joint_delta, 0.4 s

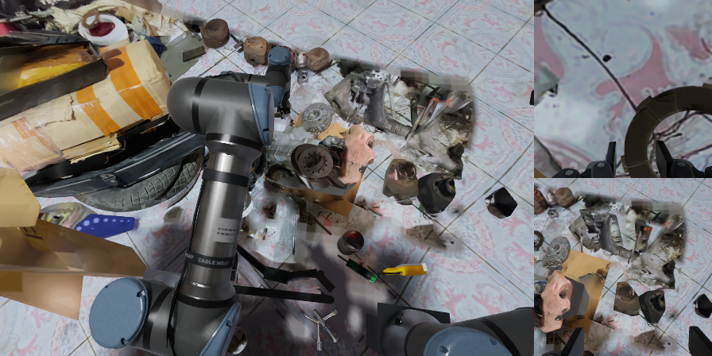R joints -71 -54 -112 -78 81 17, 376 -361 664, 45 -1 -89, -1 -100 1, 88. L joints -95 -163 -60 -47 90 -124, 780 103 15, 0 -1 -100, 87 49 -1, 38. Camera 74 3 1008, 37 11 -92, 14 -99 -7

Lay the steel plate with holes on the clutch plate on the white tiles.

L500523488491500500501
